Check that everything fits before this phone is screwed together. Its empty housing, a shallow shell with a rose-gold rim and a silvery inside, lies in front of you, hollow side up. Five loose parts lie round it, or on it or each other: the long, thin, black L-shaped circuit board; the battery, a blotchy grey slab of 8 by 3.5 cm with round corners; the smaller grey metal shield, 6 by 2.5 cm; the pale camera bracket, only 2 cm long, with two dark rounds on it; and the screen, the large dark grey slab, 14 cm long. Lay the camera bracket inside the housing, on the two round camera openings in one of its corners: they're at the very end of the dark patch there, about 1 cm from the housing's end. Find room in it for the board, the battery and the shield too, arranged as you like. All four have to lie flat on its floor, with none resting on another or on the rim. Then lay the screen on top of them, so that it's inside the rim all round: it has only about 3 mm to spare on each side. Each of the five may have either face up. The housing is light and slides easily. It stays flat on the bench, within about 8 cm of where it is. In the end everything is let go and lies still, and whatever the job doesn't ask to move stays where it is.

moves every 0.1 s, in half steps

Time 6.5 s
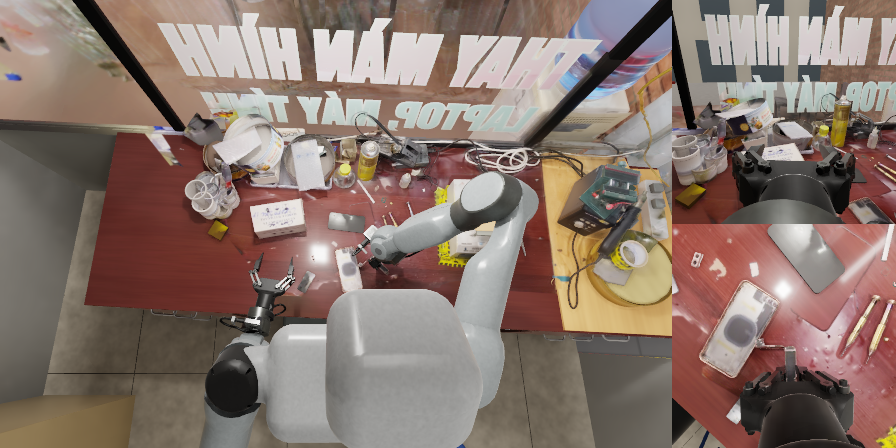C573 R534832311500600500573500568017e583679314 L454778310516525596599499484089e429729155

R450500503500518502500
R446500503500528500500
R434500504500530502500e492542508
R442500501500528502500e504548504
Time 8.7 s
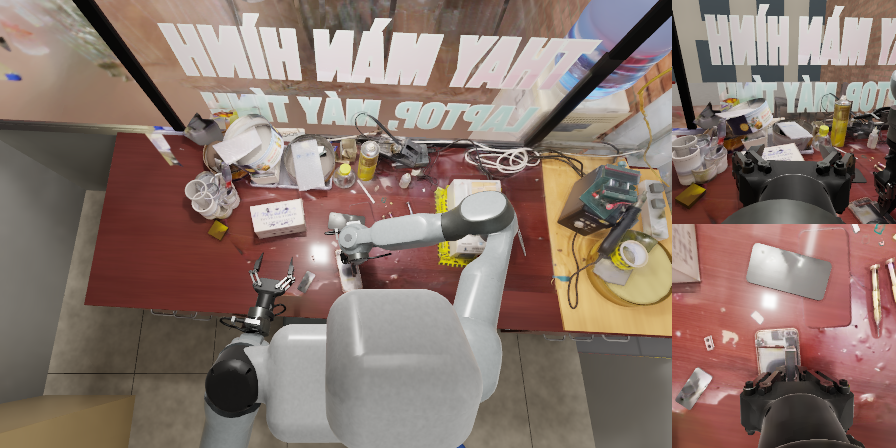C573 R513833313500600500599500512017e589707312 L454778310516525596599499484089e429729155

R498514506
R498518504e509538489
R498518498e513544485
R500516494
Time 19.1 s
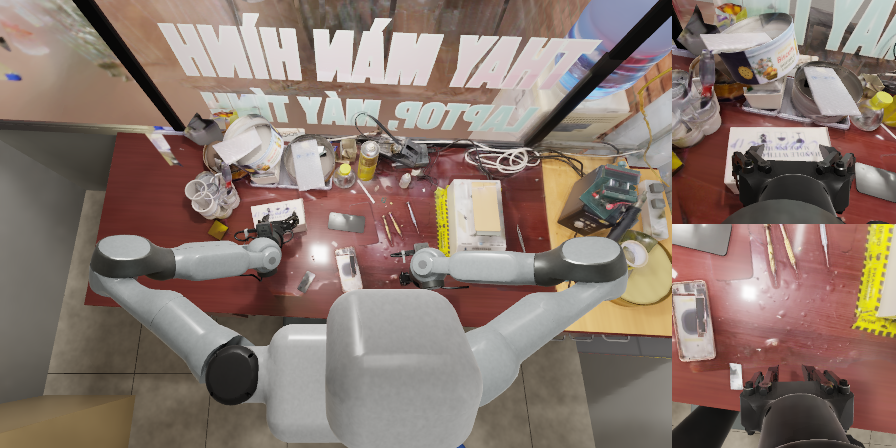C573 R559822292500600501599500510038e630691280 L451810353502571570599489508090e381698284

R441516453
R441518451
R441520449
R441522451
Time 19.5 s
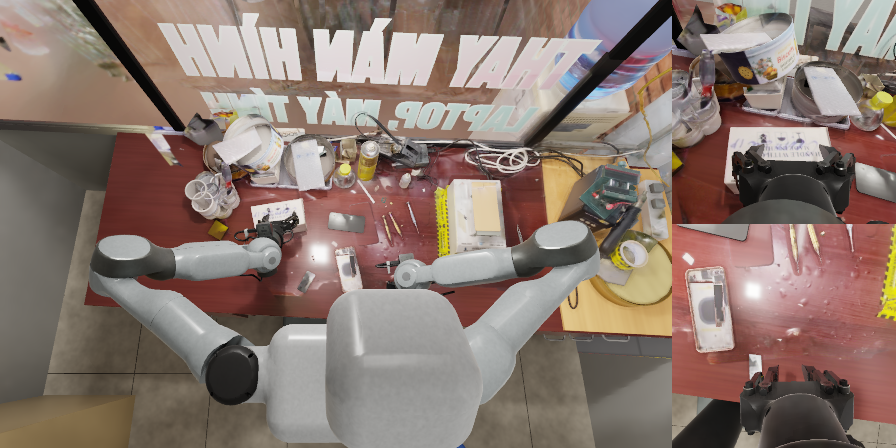C573 R548825285500600501599500510038e622697290 L451810353502571570599489508090e381698284

R445520453
R464512466
R470510472
R473512476498502500500
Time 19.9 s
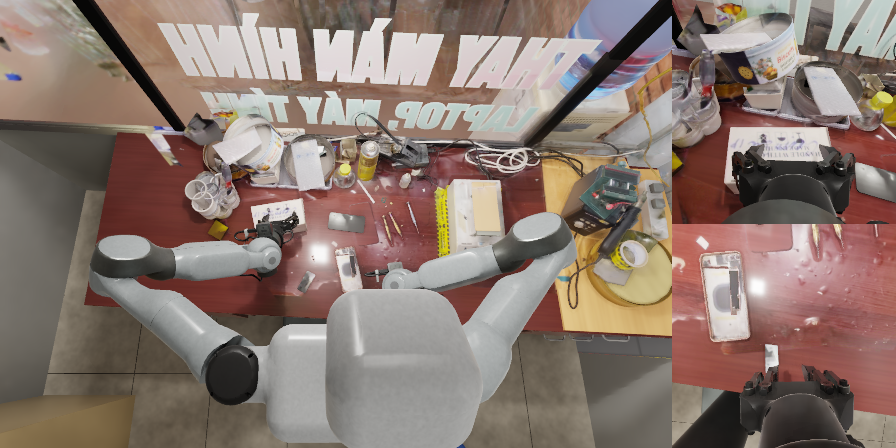C573 R541828280500600500599500511038e615702297 L451810353502571570599489508090e381698284

R473512476
R479510481
R481506483
R485506485
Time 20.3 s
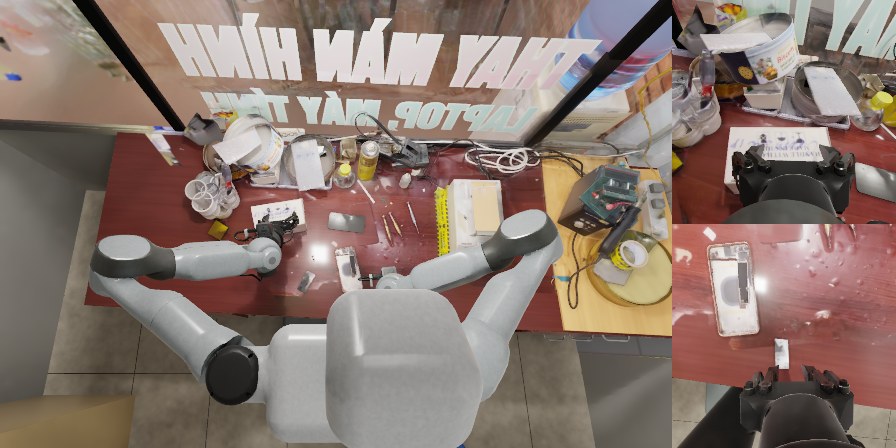C573 R537830277499600500599501510038e611706300 L451810353502571570599489508090e381698284

R489504487
R491504490
R491504490e483506511
R491504490
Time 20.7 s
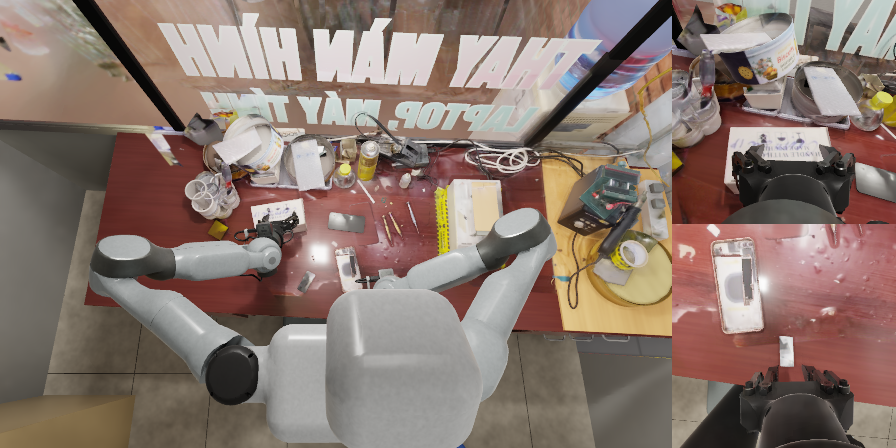C573 R535830275499600500599501510038e608708301 L451810353502571570599489508090e381698284

R491504490
R494502494
R498502494
hold
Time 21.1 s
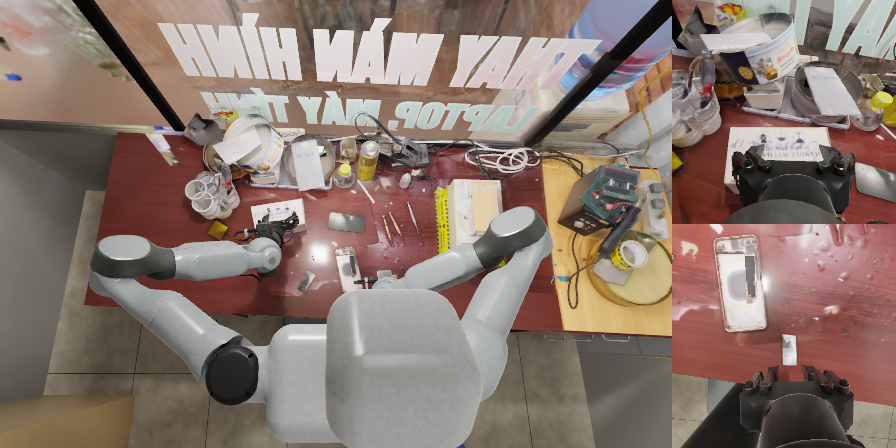C573 R534831275499600500599501511038e607708302 L451810353502571570599489508090e381698284

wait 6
R499508512
R497518524
R496524528
R495524522
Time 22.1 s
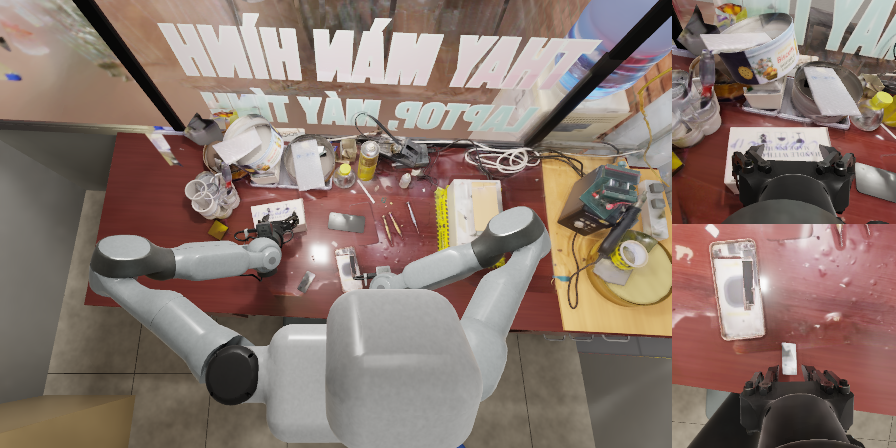C573 R534834279500600500599500510038e606709303 L451810353502571570599489508090e381698284

R497522510
R498520504
R500516498
R500512498
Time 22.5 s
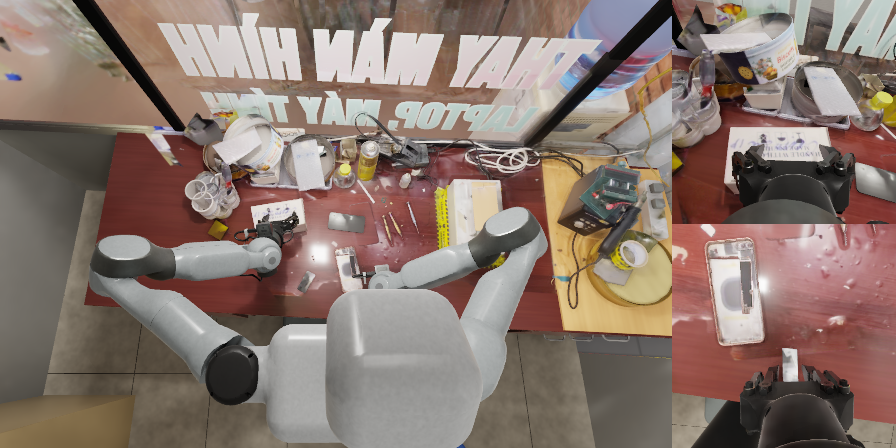C573 R533838280500600500599500510038e605711303 L451810353502571570599489508090e381698284

R500506498500498500481
R500502498500498500481
R500502498500500500486
hold
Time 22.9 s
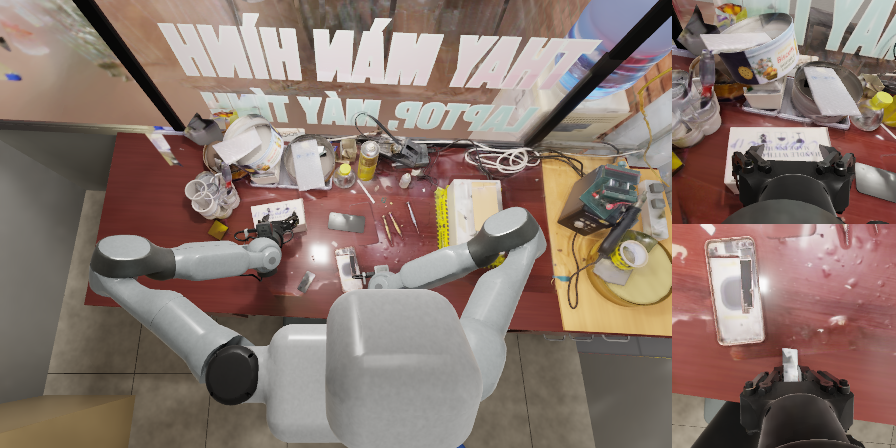C573 R533838280500600500599500511023e605711303 L451810353502571570599489508090e381698284

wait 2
R502496498500500500506
R502490498
R500480500
R500474504
R493474510500482500500
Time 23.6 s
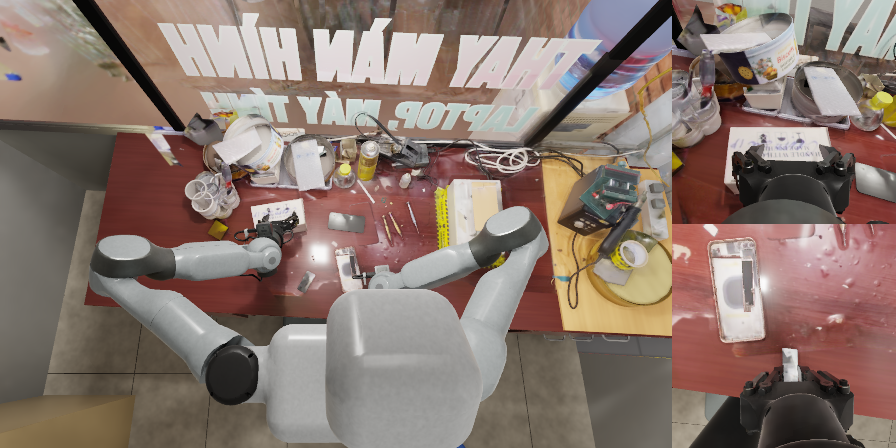C573 R533835279500600499599500513023e604709304 L451810353502571570599489508090e381698284

R487474517500466500500
R476484527504460500500
R470492530504460502500
R470496530502460502500
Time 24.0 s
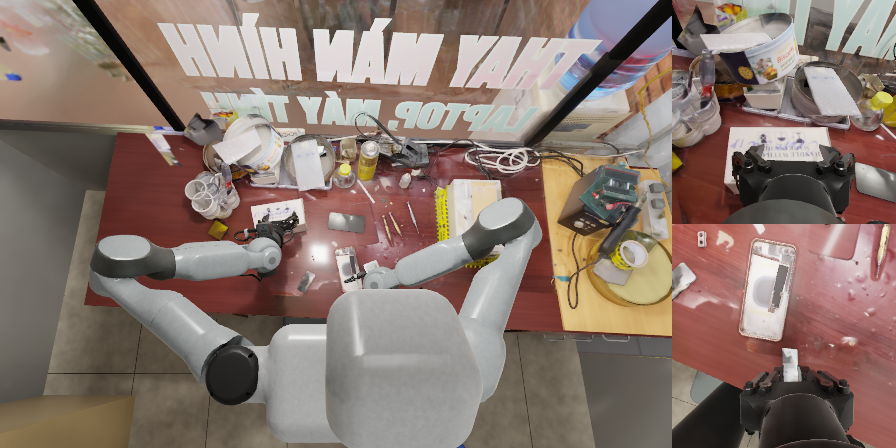C573 R529833282500600499592501540023e599705308 L451810353502571570599489508090e381698284

R474498534502462500500
R474498532502460500500
R474498530502460500500
R476496529502460500500
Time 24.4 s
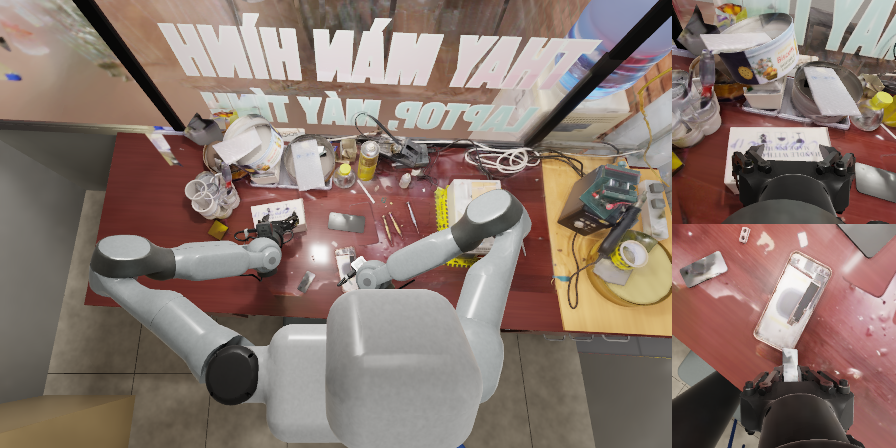C573 R524833287500600498576501565023e591701312 L451810353502571570599489508090e381698284

R476496527502460500500
R480498527502460500500
R479498525502460500500
R483498523502462500500e449460517
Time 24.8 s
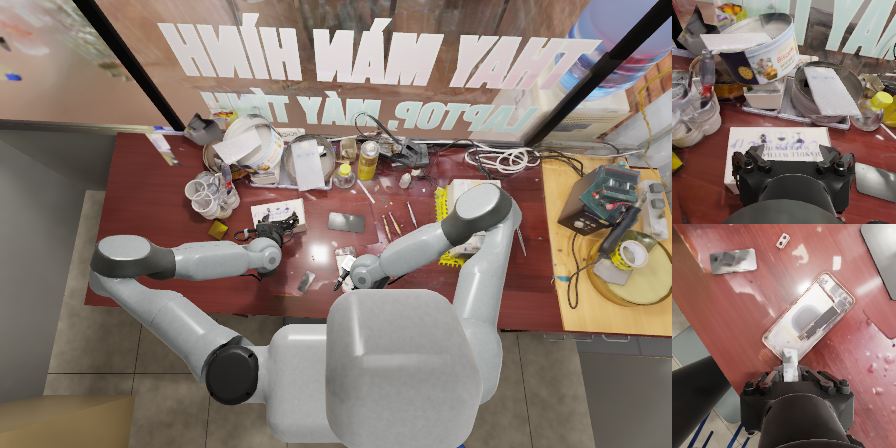C573 R520833290500600498554502584023e584697314 L451810353502571570599489508090e381698284

R483496521502462500500e445454517
R487496523504458500500
R487496521504464500500
R493498512502478500500e460468506
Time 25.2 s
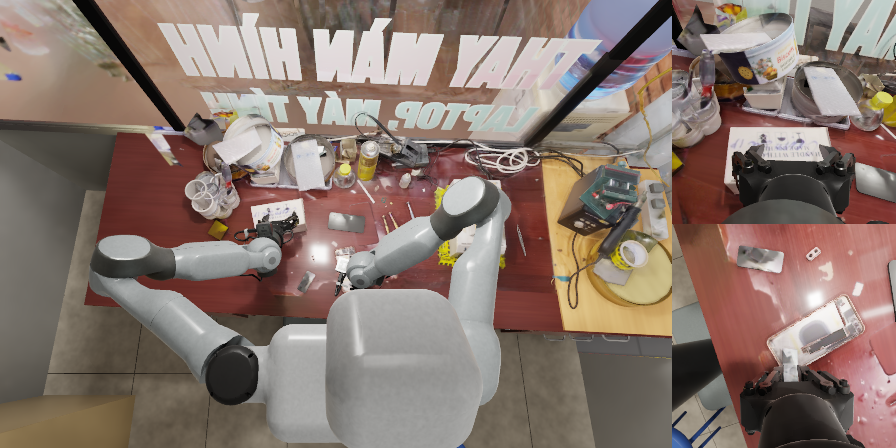C573 R517833293500600499531501595023e576691317 L451810353502571570599489508090e381698284

R493498512502476500500e454462507
R495496516502468498500
R495496514502476500500
R495498512502474500500
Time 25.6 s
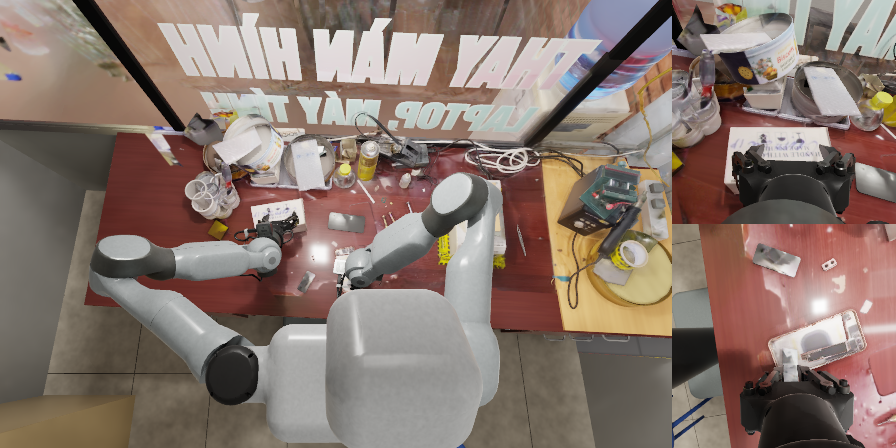C573 R516833294500600499513501599023e570686317 L451810353502571570599489508090e381698284

R496498508502464500500e458468500
R497498510502476500500e478482501 Le500500500
R501496510502476498500
R496498504500484500500e504500500 Le500500500
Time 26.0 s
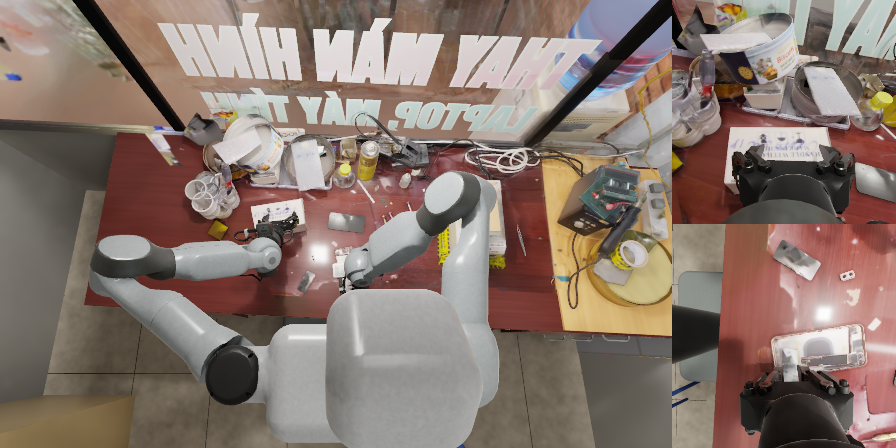C573 R516833295501600500494500600023e566683318 L451810353502571570599489508090e381698284

R498498506502478500500
R494498504500484502500
R500498504
R498498506
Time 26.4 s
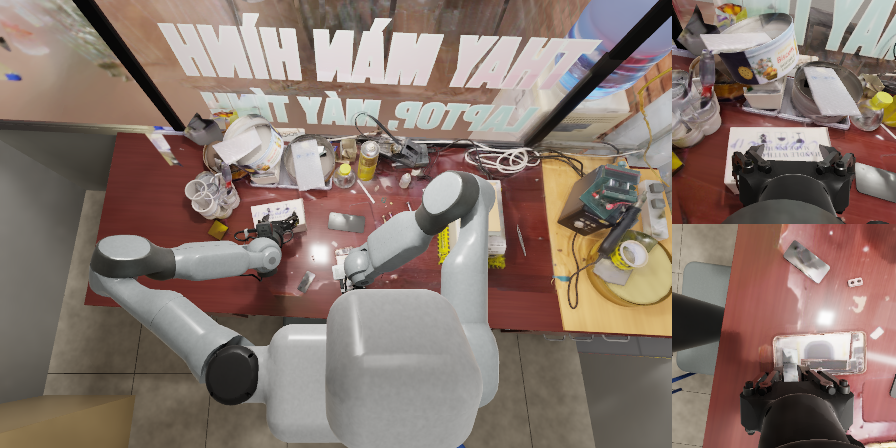C573 R515833295500600499485501599023e565683318 L451810353502571570599489508090e381698284

R498498504
R498496504
R498496504
hold
hold
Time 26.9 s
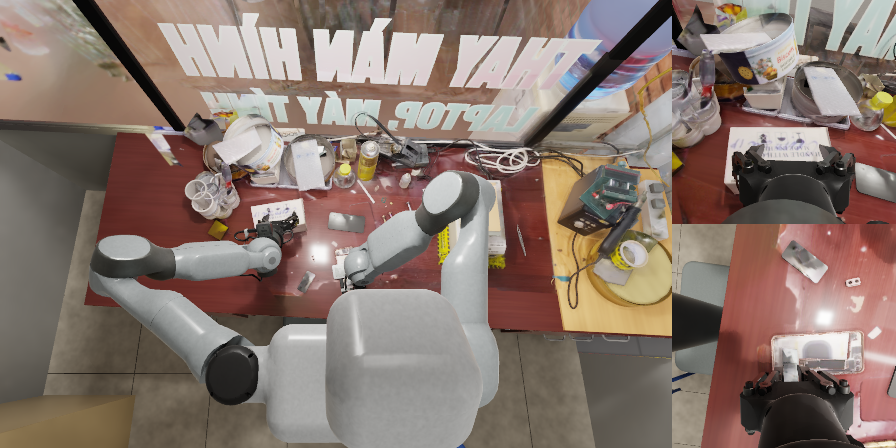C573 R515832296500600500485500599023e565683318 L451810353502571570599489508090e381698284

hold
Re512510499 Le500500500
R494504494
R495506490e508518502 Le502498502
R494508492500498500500
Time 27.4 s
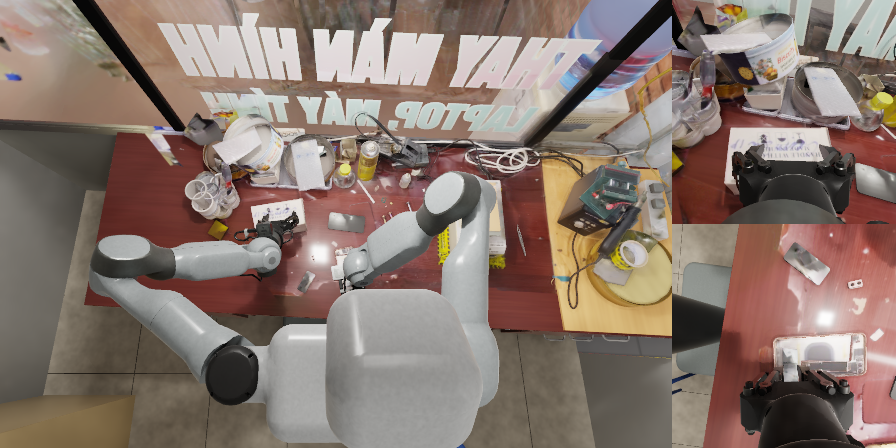C573 R514833295500600499485501599023e566684318 L451809353502571570599489508090e381698284

R496506498e504514502 Le502496504
R496508496
R496506500e504514502 Le502496504
R496506498e490506501
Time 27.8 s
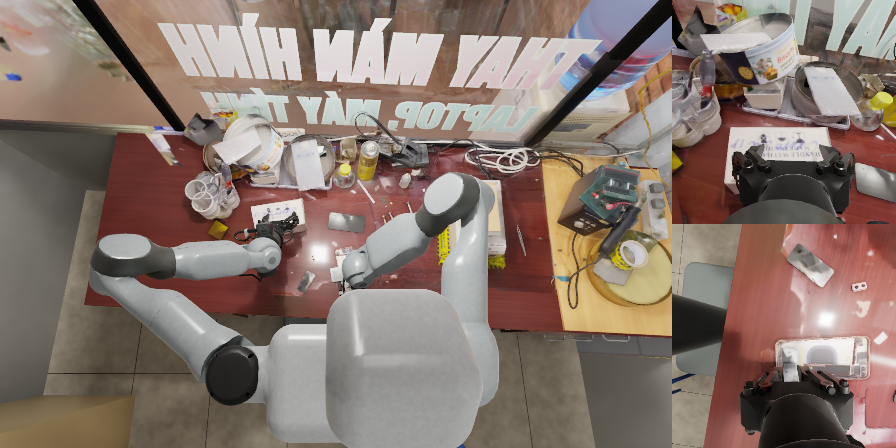C573 R513834294500600499484501599023e566686318 L451810353502571570599489508090e382697284

R496510500
R500514502
R502512504e508520502 Le504492508
R502510502
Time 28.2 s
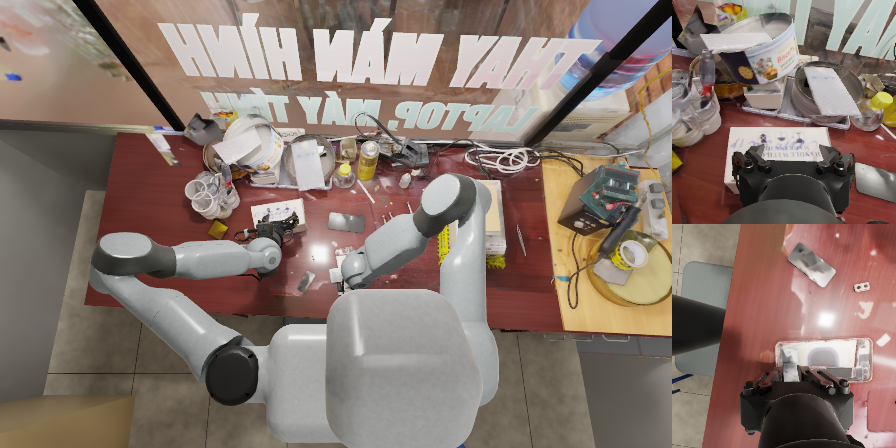C573 R513836294500600500484500599023e565688318 L451810353502571570599489508090e382697285

R500512502
R500510504e490504501
R502508504e490502501
R504504504502498498514
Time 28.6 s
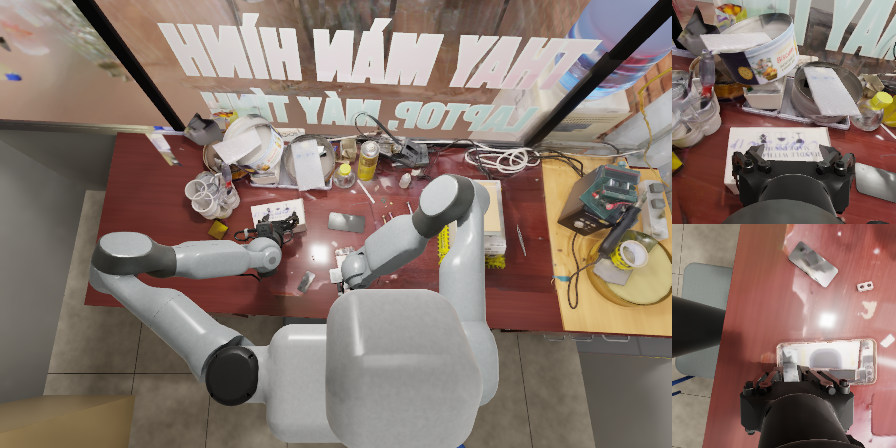C573 R513837293500600499484501599024e565689318 L451810353502571570599489508090e382696285

R502502506502498498506
R502502506
R502502506
hold
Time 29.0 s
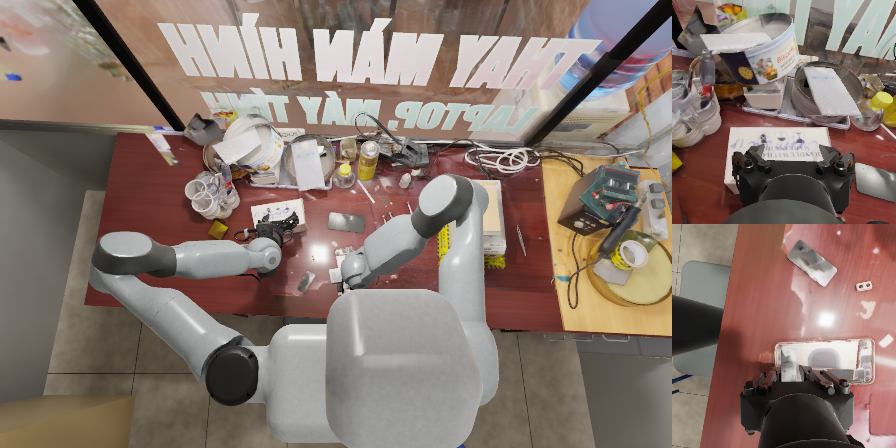C573 R513837294500600500484500599029e564689318 L451810353502571570599489508090e382696285

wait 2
R500494500
R500488500
R500480498
R498474498 Le506490508
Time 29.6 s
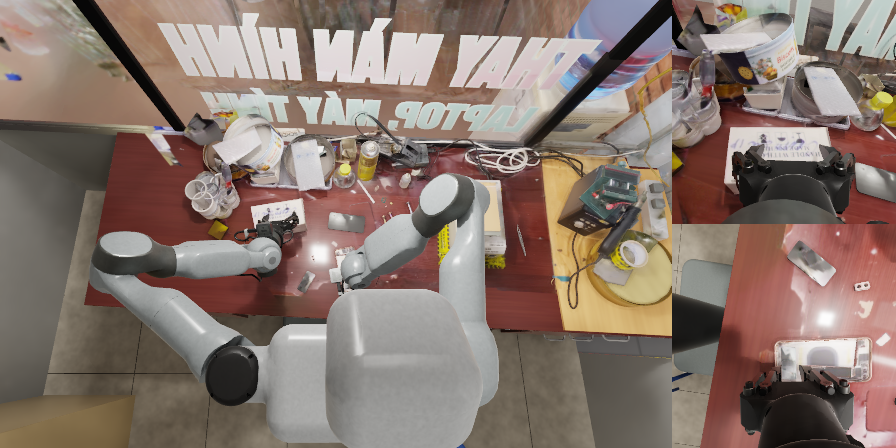C573 R513835294501600500483500599029e565687318 L451810353502571570599489508090e383696285

R516470499500500502540 L517494475488498499470e507484510
R536470502500500502540 L533488452478496497470
R542476502500502500540 L541482456480496495479
R552476503500502500529e513446489 L538490458480496495494
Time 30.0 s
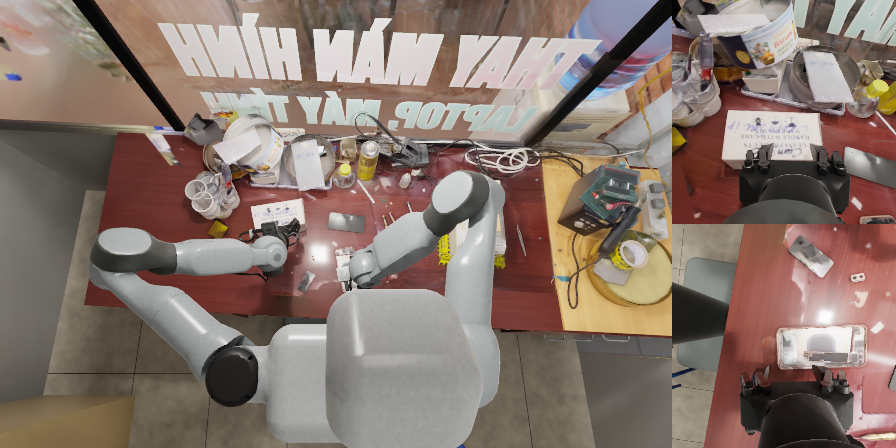C573 R519830294500600500484500599075e570681317 L456808345502581559598489513061e384693287

R562474502500500500518e515436485 L535498454478496497500
R574472506500500498508 L537500456478496497500
R570474504 L538504458478496497500
R572474504 L535510456478496497500
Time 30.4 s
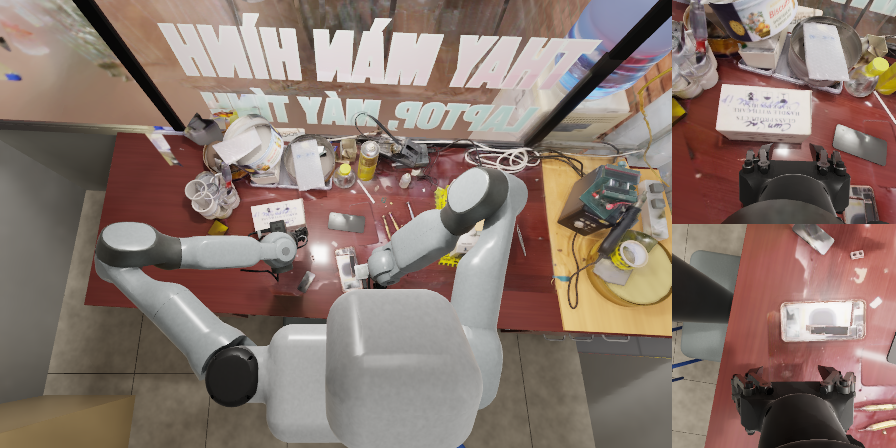C573 R532826295500600500483500599088e575670313 L463809335501589545598489519060e387693290

R570474504e529448476 L533514456478496497500
R572480502e525452477 L531522456476494499500
R576486504 L530526460476492499500
R570490502 L528526464478494499500
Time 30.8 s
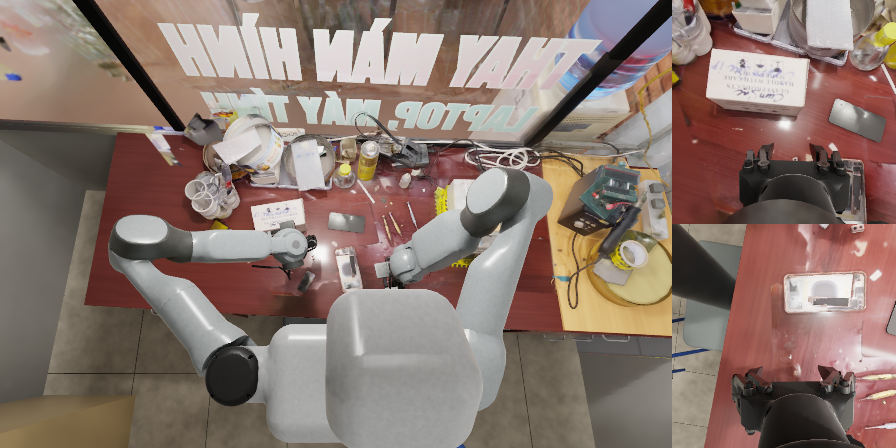C573 R546822295500600500483500599088e582662309 L470814325501596529597492524060e392696295

R570492502 L524530467478494499500
R570496502 L524532467476494499500
R564498500 L520530471480494501500
R538498498 L511518485488496501500e510528505
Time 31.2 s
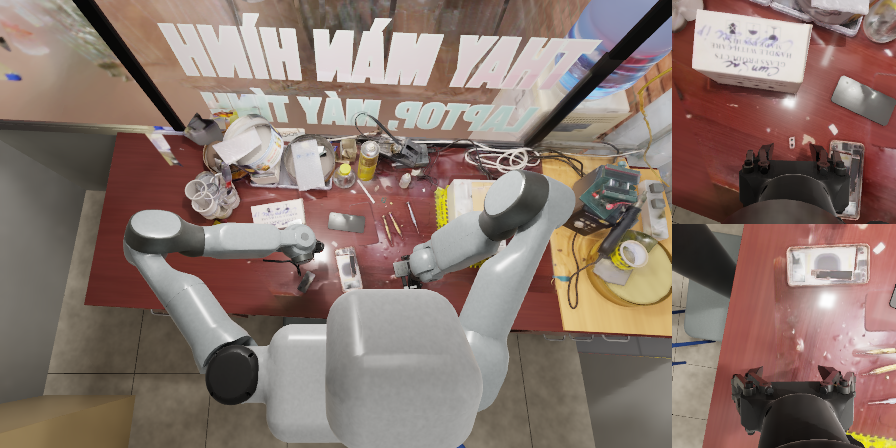C573 R559822296500600500483500599088e588659306 L474819318500599514596496529060e396700299

R532498500 L509516487490496501500e504528500
R530498500 L507516490490494501500
R532498500 L507514490490496501500
R526498502 L506512492490498501500
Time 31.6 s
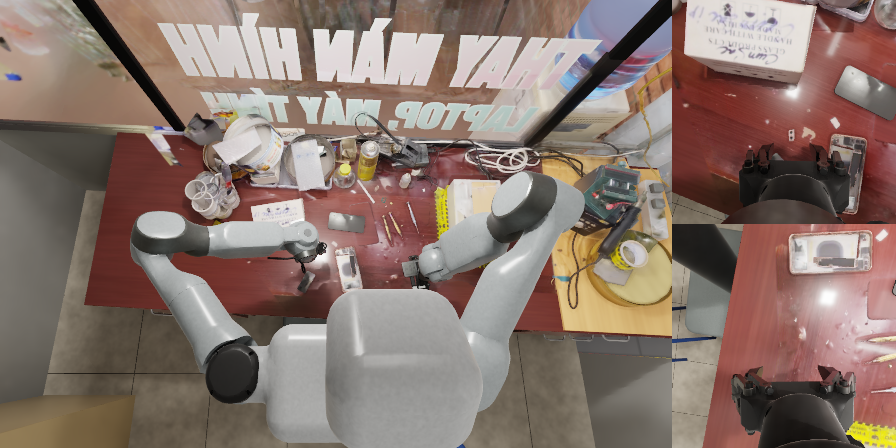C573 R564822295500600499483501599088e590657304 L476822316500600507595498531060e397704299

R522498503 L504510494492498500500
R516500503 L504508496
R512500501 L502506496496498500500e500518496
R510498501e525502488 L502506496494498500500e500520496
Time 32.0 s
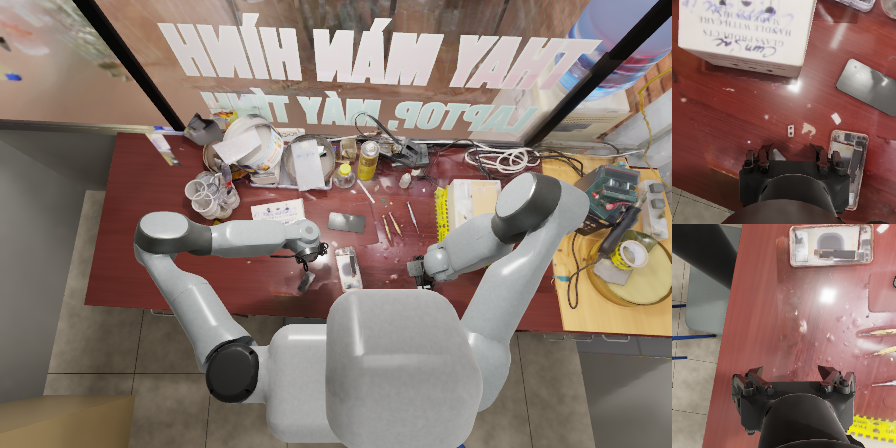C573 R568822295500600499483501599088e592657303 L477823314500600503595499532060e398706300

R512498501e529504486 L502506498
R508500504 L502506498496498500500
R508500504 L504506496
R504498502 L500504500
